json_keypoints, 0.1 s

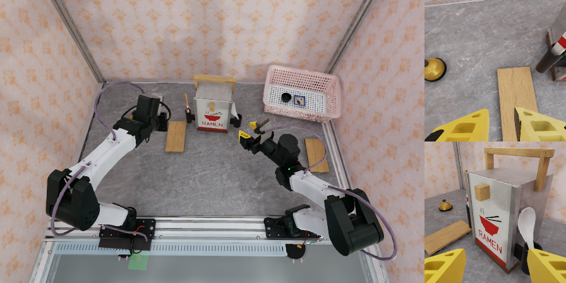R 316 -134 206, 76 65 -8, 65 -76 0, 50. L 374 199 196, 71 -5 -70, -8 -100 -1, 20. Camera -165 -1 939, 50 -1 -86, 0 -100 1
{"right": {"points": [225.1, -211.7, 215.9, 293.2, -107.4, 205.8, 338.8, -160.8, 205.7]}, "left": {"points": [288.5, 204.8, 280.1, 372.7, 179.1, 196.2, 375.7, 218.9, 196.5]}}

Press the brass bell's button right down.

{"right": {"points": [224.9, -211.6, 215.8, 293.1, -107.3, 205.7, 338.7, -160.8, 205.6]}, "left": {"points": [324.9, 233.7, 273.8, 395.5, 206.2, 179.1, 400.1, 241.1, 178.9]}}
